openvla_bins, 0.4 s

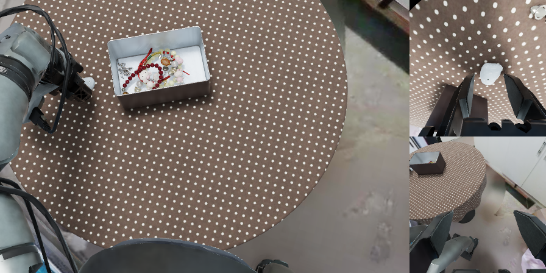R 288 124 511, -23 -63 74, 97 -18 15, 82. L -206 -83 744, 13 16 98, -68 -71 20, 40. Camera 718, 0 -25 -97

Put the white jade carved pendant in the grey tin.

128 128 128 128 128 128 255 128 129 132 128 128 127 125
